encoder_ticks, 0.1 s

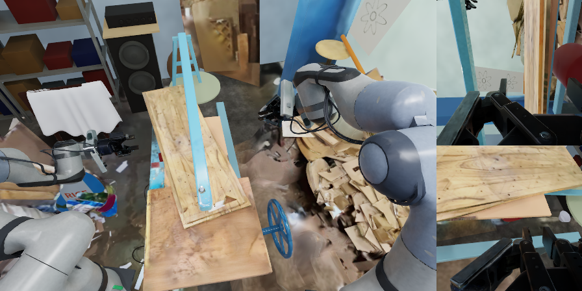R joints 12 20 1 -111 70 136 41, 652 -116 217, 24 74 -63, 93 2 37, 21. L joints -106 -75 130 -100 -36 117 48, 602 443 39, 34 -94 -3, 0 3 -100, 72. Camera -111 -18 940, 63 7 -77, 11 -99 0
2180,2271,2057,789,2846,3590,2515,21,846,1191,3533,911,1640,3384,2591,72

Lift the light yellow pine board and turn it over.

2184,2361,2081,881,2926,3612,2565,15,793,1124,3530,961,1642,3403,2598,73
